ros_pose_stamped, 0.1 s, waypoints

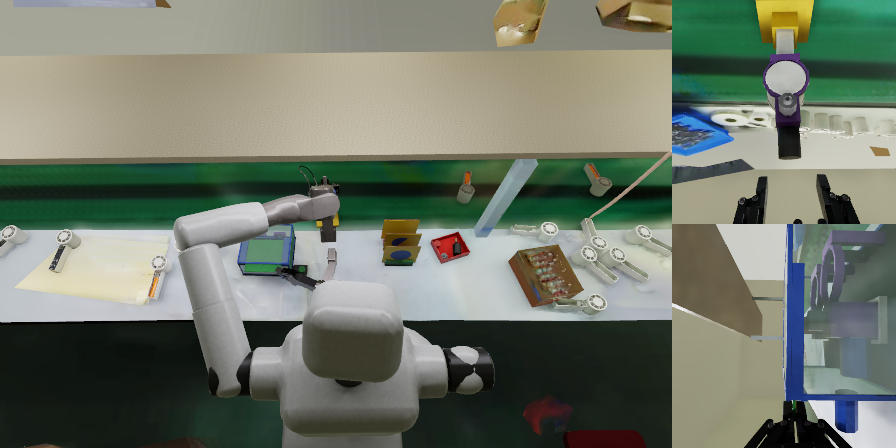R 376 210 94, 41 91 0, 0 0 -100, 2. L 602 51 249, 71 3 -70, -6 100 -2, 46. Camera -139 25 1234, 52 -1 -85, -1 -100 0
right_pose: {position: {x: 0.3756, y: 0.2097, z: 0.0943}, orientation: {x: -0.692, y: 0.147, z: -0.150, w: 0.691}}
right_gripper: {position: 0.0024}
left_pose: {position: {x: 0.6016, y: 0.0515, z: 0.2486}, orientation: {x: -0.033, y: 0.921, z: 0.003, w: 0.388}}
left_gripper: {position: 0.0462}

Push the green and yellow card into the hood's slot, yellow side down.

right_pose: {position: {x: 0.3825, y: 0.2074, z: 0.0921}, orientation: {x: -0.692, y: 0.148, z: -0.151, w: 0.690}}
right_gripper: {position: 0.0000}
left_pose: {position: {x: 0.6019, y: 0.0512, z: 0.2489}, orientation: {x: -0.033, y: 0.922, z: 0.003, w: 0.387}}
left_gripper: {position: 0.0464}
